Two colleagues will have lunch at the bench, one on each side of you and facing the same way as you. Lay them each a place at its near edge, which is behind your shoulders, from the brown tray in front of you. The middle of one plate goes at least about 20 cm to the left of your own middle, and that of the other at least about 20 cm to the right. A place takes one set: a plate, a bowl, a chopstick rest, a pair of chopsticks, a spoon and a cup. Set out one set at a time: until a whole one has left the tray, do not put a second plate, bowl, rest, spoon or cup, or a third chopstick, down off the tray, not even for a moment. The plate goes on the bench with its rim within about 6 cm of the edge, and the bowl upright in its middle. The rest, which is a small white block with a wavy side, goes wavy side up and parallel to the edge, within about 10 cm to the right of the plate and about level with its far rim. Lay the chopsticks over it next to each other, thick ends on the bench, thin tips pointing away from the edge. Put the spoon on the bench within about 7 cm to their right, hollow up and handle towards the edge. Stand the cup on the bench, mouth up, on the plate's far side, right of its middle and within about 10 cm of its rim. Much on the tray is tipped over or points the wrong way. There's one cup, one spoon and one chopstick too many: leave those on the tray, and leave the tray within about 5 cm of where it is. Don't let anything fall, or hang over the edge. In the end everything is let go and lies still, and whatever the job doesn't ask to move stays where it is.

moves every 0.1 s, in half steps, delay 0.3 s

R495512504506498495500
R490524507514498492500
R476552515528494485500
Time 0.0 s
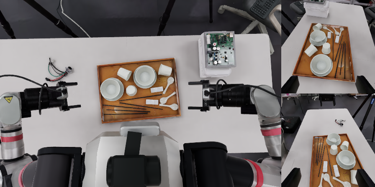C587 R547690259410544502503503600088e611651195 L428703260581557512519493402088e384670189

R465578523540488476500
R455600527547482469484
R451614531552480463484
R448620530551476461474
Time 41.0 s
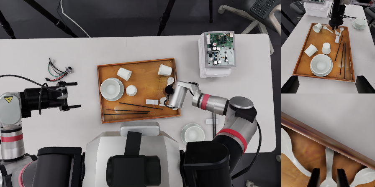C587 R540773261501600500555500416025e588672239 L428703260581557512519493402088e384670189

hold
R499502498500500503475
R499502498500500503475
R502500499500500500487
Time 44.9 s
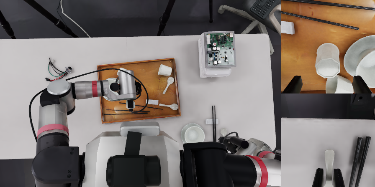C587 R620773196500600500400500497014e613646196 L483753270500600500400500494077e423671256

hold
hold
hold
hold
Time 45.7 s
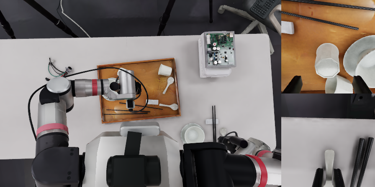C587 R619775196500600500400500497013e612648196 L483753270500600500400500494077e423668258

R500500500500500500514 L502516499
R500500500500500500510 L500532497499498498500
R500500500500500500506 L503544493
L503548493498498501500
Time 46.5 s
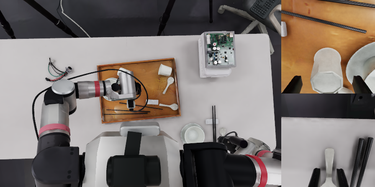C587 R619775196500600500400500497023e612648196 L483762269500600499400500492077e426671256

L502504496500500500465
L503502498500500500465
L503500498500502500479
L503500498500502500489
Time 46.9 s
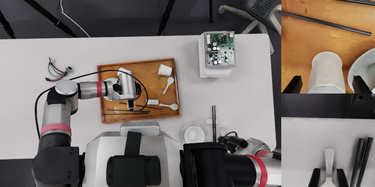C587 R619775196500600500400500497023e612648196 L483765269500600499400500491070e428672256

L503502498500502500489
L503502498500500500489
L503500498
L503500498
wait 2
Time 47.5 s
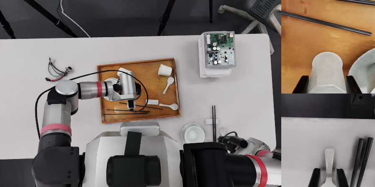C587 R619775196500600500400500497023e612648196 L483766269499600499400499491054e428672256

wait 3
R500488500 L502492499
R500478500 L502480499
R498456501501498502500 L498456501
R495438504500494503500 L499436506
R472436520504480512500 L505432506496486488490
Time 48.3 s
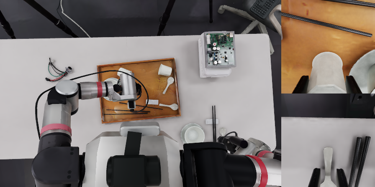C587 R619773197500600500400500498023e613646196 L484765268500600499400500492054e427672256

R449440535510468520500 L509436506492472479490
R420440553519456530500 L512448506480452465490
R399438565525444538500 L522456504470436455490
R391440571532440538507 L517462507457426454490
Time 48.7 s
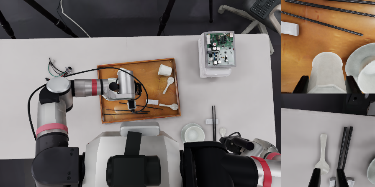C587 R614762200493600503401493488023e615635198 L484753268505600497401505484054e421668257

R391442574537440538507 L522460504448426451490
R388444574543444536522 L521462509438428456490
R389448575549446534518 L522462506432434458490
R386452575553452533527 L523460508425440461490
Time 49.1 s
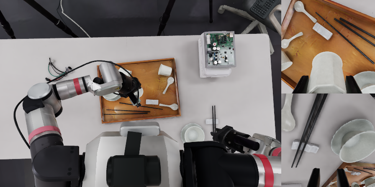C587 R593749214463592514419475447027e616628203 L490743268542589482425523438054e409669251

R386454577556454533519 L524460505418448461490
R386456577561458530527 L525460507413458464490
R389460578565462529519 L524460505410466464490
R387464576568468530515 L522464506419478470490
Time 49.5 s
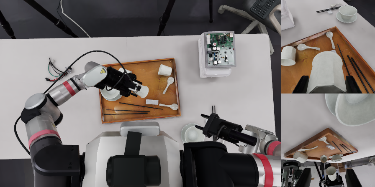C587 R569738229434571525453486413058e616631204 L495735268577556470467494406054e407675243

R390466580571474527507 L516472506430488474490
R392470576570480526500 L515476507450494482490
R395474573571486523500 L509484506467496489490
R411480562560492521500 L505488506485498493490
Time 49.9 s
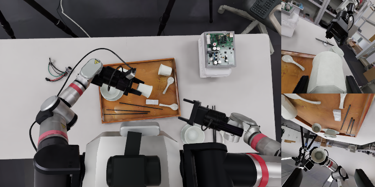C587 R545730245414539532477525406084e612648202 L500727268593514465479443421054e417682241

R429484551549496517500 L502494503
R454492536533498511500 L501494504
R471496521519500506500 L500496503
R489500508508500501500 L500496503
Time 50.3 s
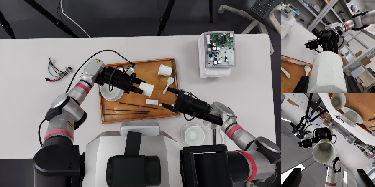C587 R523725260406506535477565428086e602670203 L502725269594501466476429434054e426683243

R497498502 L500496503e497492510
L500496503e497492510
L497504500
hold
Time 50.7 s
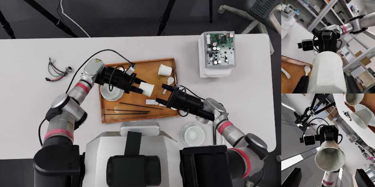C587 R519724263406500535475570433086e597675205 L502724269594500466476429433054e426683244

hold
hold
R492502503
R483502507
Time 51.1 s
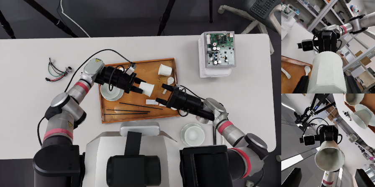C587 R519724263406500535475570433086e597675205 L502724269594500466476429433054e425682244

R464500511
R450500516
R452500515
R459500512
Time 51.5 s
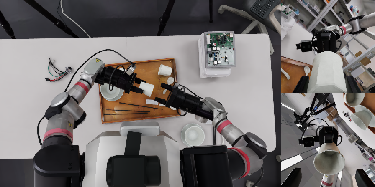C587 R516725265406501535476570433086e596677206 L502724269594500466476429433054e425682245

R469500508
R476498505
R488498501
R494498499
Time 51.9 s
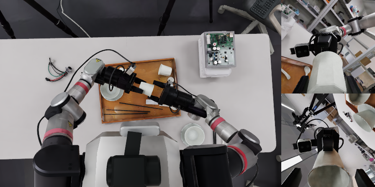C587 R507725268406500535476571433086e593680208 L502724269594500466476429433054e425682245

R497500500501500502467
R497500500501500502467
R498500501500500500480
R500500500500500500490
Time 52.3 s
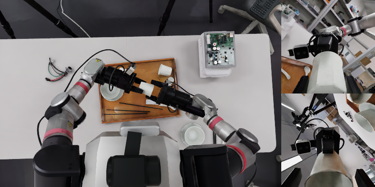C587 R506725268406500535476570433080e592680209 L502724269594500466476429433054e425682245

R500500500500500500490
R500500500500500500490
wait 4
L500500500497500500517
L500500500497500500517
L500500500500500500512
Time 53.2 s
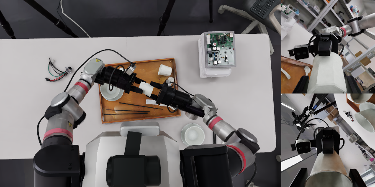C587 R506725268406500535475571434065e592681209 L502724269594500466476429433054e425682245

hold
hold
hold
hold
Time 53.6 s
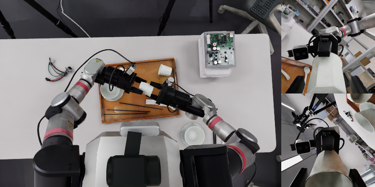C587 R506725268406500535475570433065e592680209 L502724269594499466475429434070e426682245

R513502493491500494490 L490500503
R525506487483500490490 L482500506
R556514472460504479490 L463500514
R582520460441508469490 L449498522
R606526448430514461490 L450500523514486495500
R617532440424522456490 L455506513525478494500
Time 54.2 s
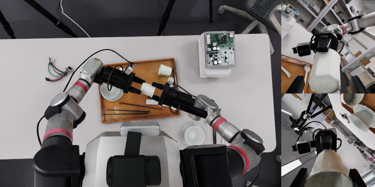C587 R510726266407510535479564426065e597674209 L499724270594500466476429434070e424682245

R623538438423532452490 L475506503546458492500
R623540438428538451490 L490504500565442490500
R622542439434544449490 L492504489570436499493
R623546441440548447490 L493506490573430509493
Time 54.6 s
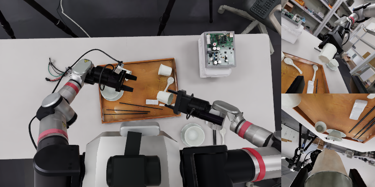C587 R533733256422554530479523405065e612649211 L490725274598501479484442421070e415681240

R621550442449554446490 L484514482566436526478
R622552444453558442490 L478524476555440542482
R598550451465550451490 L465538469539450561473
R578550461478542459490 L455550461525456573481
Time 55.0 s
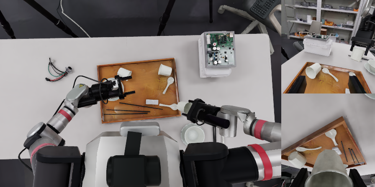C587 R560743243459590516447491415065e614631220 L488727273596504528528494404060e402686211

R548552475487528472490 L451554456512472575482
R517530490496510491490 L466538463497486551491
R508530494498506497490 L469534468496490550500
R509522496498504497490 L470534472496492545500
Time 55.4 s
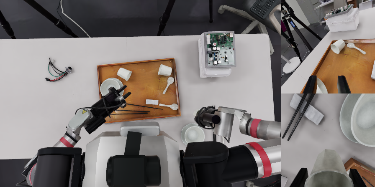C587 R580754234496600502419498441065e614635222 L479737267571533563550539423027e400683186

R502524499 L462546461488494555500
R500516500 L465538469488496545500e497502527
R497520500 L460546458483496559500e521520515
R499522498 L444560454477494574500
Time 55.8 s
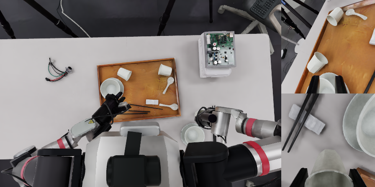C587 R583760233500600500417500444065e613641222 L471746261546559566538554425021e392679192

R498520497 L455556451472498567500
R500510497 L472536471483498542500
R499504498 L489518485491500521500
L498508494494500509500
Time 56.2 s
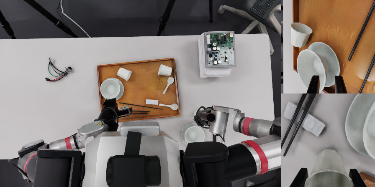C587 R582764233500600500417500444065e612644222 L459757252510582557514555418021e396683197

hold
hold
hold
hold
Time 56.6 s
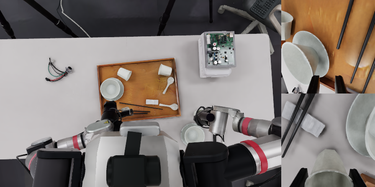C587 R582764233500600500417500444065e612645222 L456761248496586551506551414021e401686199

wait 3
R499500498500500500516 L499514508
R499500498500500500516 L498526518
R500500500500500500510 L499536526
L498542528500500497500
L499536526
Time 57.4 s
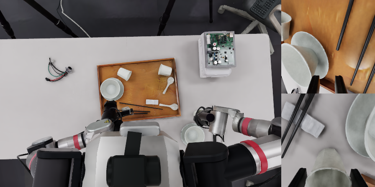C587 R582765233500600500417500444073e612645222 L456763250496586550506551414021e402687199

L498528521
L502518513
L500510507
L501504504
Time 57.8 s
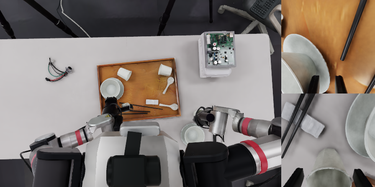C587 R582765233500600500417500444079e612645222 L456771255497586551506551414021e404688202

hold
L501500502500500497480
L501500502499500498480
L497500500500500500492
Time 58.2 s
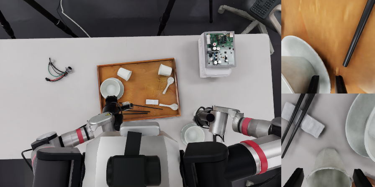C587 R582765233500600500417500444079e612645222 L456773256497586551506551414021e405689204

L497500500500500500492
L497502500500500500492
hold
hold
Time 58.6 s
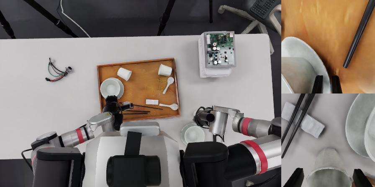C587 R582765233500600500417500444079e612645222 L456773256498586550507550414010e405689203

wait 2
R500490500 L498498501504500499492
R500478500 L498496501508500501492
R503450500 L499492498517502503492
R502428503 L500488497526502501492
R502418503 L500486497531502502494
R501416502 L501484494532502504495
R501436502 L504480495532502504500
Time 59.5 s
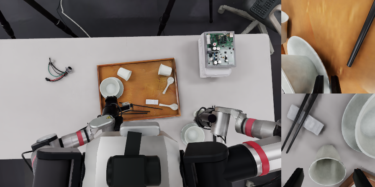C587 R582757232499600500417499444079e613639222 L456771257498580560506560420007e405689201

R502456503 L505478494530502503500
R501478502 L501472494528500502500
R501494502 L495468496528500502500
L474478492518494502498
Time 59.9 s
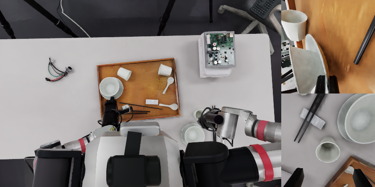C587 R582743232499600500417499444079e614625221 L455767257496563577504577437003e408690195

L456484487511490502498
L432490480507484503498
L415496475503480500498e479480464
L401496463500474500498e477474455
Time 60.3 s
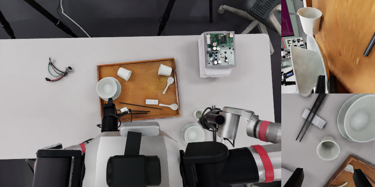C587 R582741232500600500417499444079e614623221 L452762256493550586504587450003e408689191

L393496451500470500498
L399494442501470502498
L406494435501470502498
L417496426500470500498
